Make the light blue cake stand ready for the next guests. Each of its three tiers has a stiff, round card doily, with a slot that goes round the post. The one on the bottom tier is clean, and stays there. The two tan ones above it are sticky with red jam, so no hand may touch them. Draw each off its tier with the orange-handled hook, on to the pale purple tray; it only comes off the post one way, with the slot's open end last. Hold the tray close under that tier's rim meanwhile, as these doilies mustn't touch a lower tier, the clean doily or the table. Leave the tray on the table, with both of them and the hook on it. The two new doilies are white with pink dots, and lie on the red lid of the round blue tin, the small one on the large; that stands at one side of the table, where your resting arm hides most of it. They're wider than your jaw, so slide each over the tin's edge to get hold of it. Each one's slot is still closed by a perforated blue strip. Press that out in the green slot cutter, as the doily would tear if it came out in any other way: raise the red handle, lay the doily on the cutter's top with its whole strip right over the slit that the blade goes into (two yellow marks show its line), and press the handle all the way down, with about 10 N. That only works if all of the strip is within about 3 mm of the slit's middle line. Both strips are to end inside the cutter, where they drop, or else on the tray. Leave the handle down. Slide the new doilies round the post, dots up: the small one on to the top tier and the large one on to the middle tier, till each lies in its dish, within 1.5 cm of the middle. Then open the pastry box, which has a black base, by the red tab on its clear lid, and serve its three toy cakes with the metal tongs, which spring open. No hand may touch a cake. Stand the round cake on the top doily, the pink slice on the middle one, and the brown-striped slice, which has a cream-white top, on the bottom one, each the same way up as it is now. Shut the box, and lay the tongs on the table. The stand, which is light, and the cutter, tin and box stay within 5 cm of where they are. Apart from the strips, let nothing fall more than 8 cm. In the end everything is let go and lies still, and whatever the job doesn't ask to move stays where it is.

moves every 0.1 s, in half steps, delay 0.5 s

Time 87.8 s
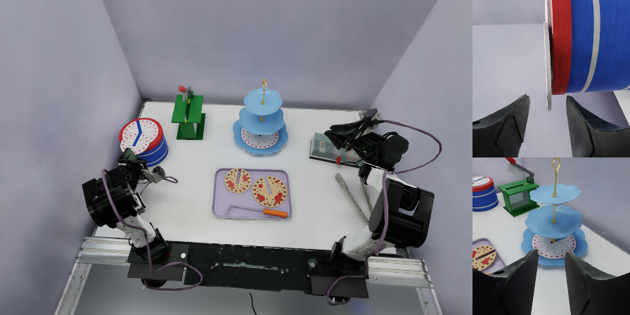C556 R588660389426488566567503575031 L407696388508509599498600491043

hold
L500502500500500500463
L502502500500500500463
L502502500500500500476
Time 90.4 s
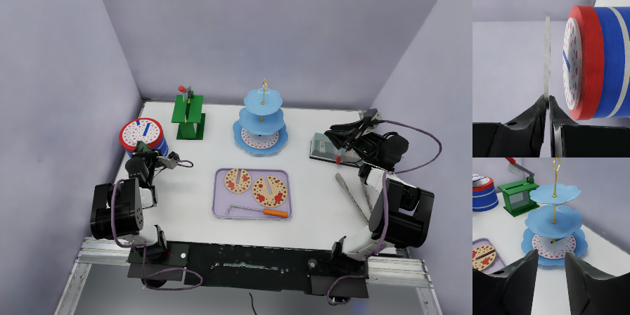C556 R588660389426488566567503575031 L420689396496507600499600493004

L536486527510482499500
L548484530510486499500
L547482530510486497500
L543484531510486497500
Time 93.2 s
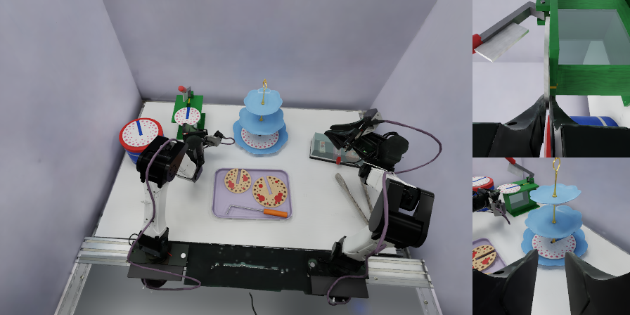C556 R588660389426488566567503575031 L455699427488502599498600498004

L496496506
hold
hold
hold
hold
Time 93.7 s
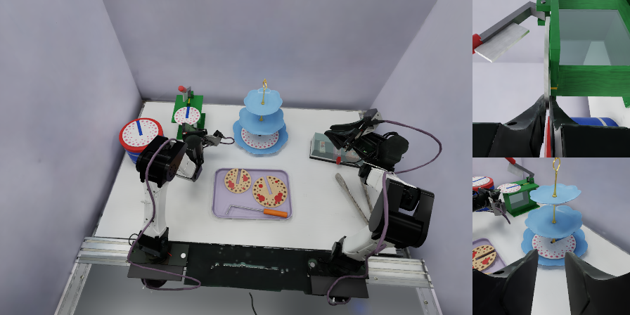C556 R588660389426488566567503575031 L455698428488502599499600498004

hold
L498500498
L498500496
L494502494
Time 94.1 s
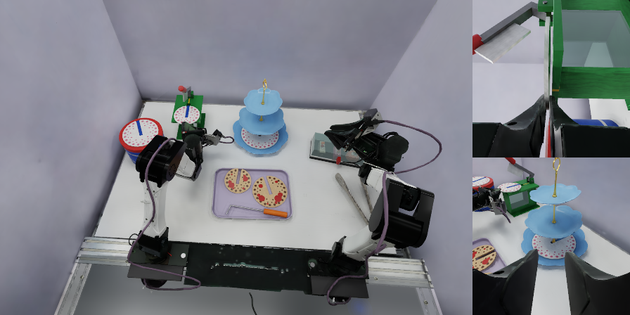C556 R588660389426488566567503575031 L454698428489501599499600499004

L492504495
L492504495
L493504492
L497504492
L499504492
L497504492
L499504492
L497504492
L497506492
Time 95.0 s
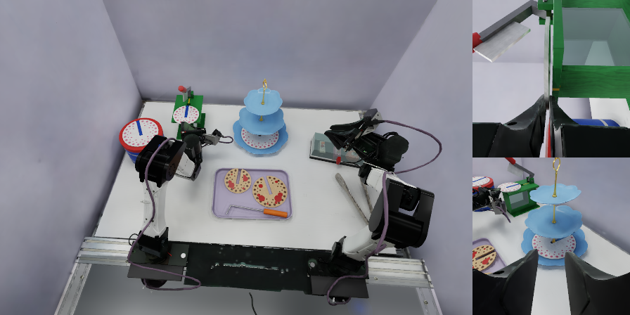C556 R588660389426488566567503575031 L454698429488501599499600499004

L500506494
hold
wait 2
L500498500500502500500
L500498498500504500500
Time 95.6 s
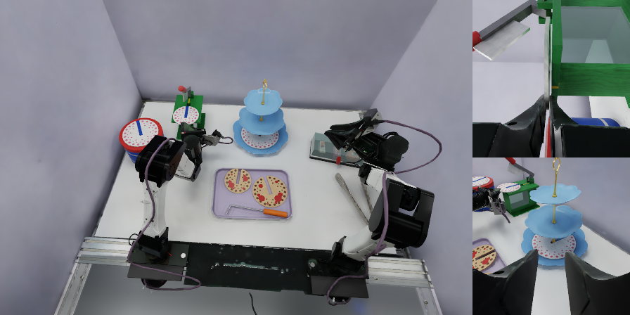C556 R588660389426488566567503575031 L453698428488501599498600499004

hold
hold
hold
hold
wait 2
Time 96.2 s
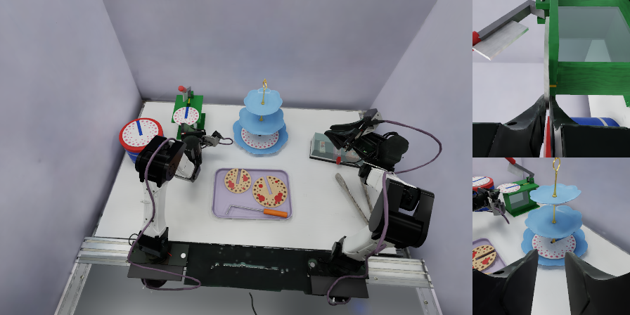C556 R588660389426488566567503575031 L453699428489501599498600499004

hold
hold
L498498500500500500540
L498498500500500500540
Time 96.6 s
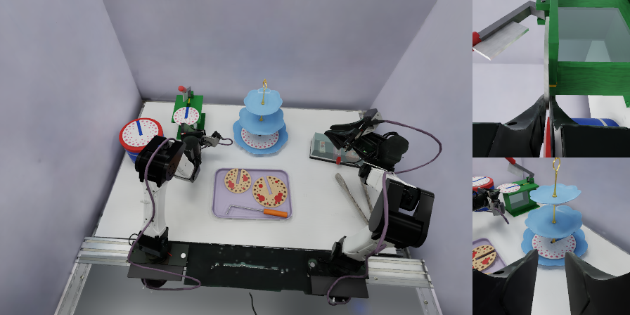C556 R588660389426488566567503575031 L453699428490501600498600499004

L500498502500500500532
L500496502500500500505
hold
hold
hold
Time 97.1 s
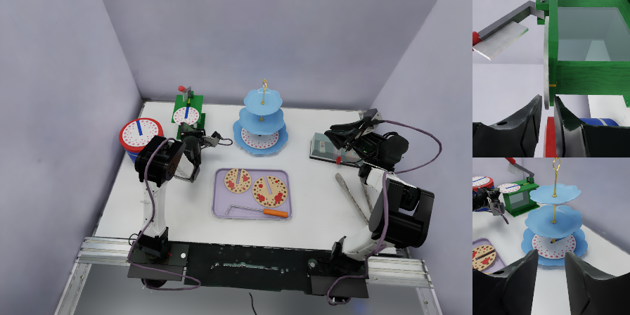C556 R588660389426488566567503575031 L453699427490501600498600498028

hold
hold
hold
hold
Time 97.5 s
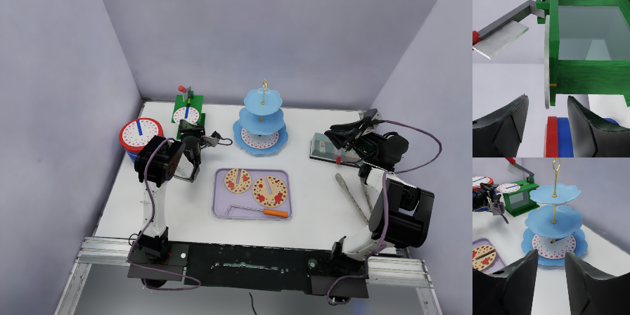C556 R588660389426488566567503575031 L453698427490501600498600499046

hold
L501500486502498498500
L500502470
L502518448492500501500
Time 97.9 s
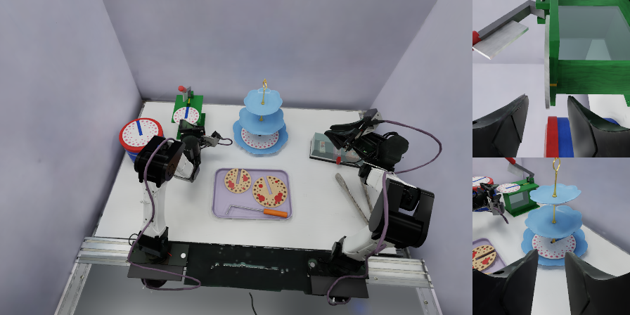C556 R588660389426488566567503575031 L453699427490502600498600498046

L501530432484500501500
L510512443474504502500
L513496461464504503500
L510460497462504503500
L508442519460504501500
L509430541460506501500
L510426549460506499500
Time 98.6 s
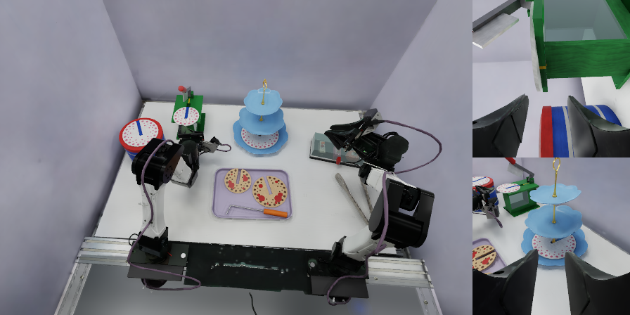C556 R588660389426488566567503575031 L452701421491508599496600492046

L504432546458504499500
L501436544458504499500
L503436542458504499500
L503434540458504499500
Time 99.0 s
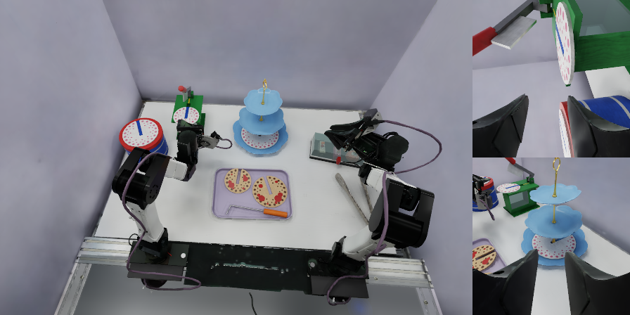C556 R588660389426488566567503575031 L454688420493517598495598483046

L503432544462504499500
L506446550460506499500
L507486560462506499500
L509512569464506499500
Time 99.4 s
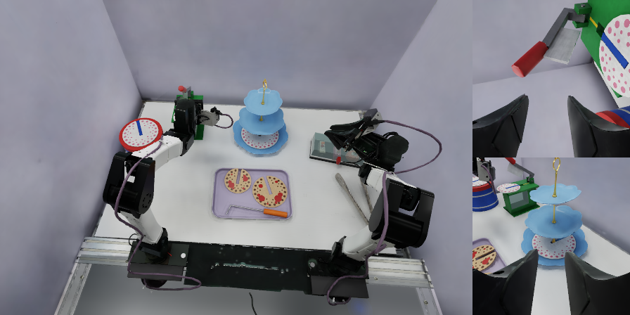C556 R588660389426488566567503575031 L455667430496526596496596474046

L507552564468504498500
L508574556472502498500
L505582542478502498500
L505566538484500497500
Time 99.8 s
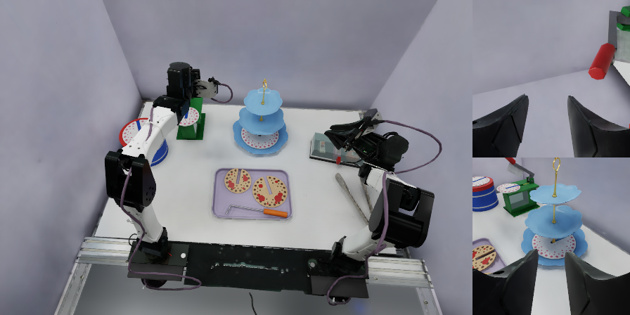C556 R588660389426488566567503575031 L455643438499531595497595469046

L505546536492500497500
L502530532
L502532530
L502534530496498496500
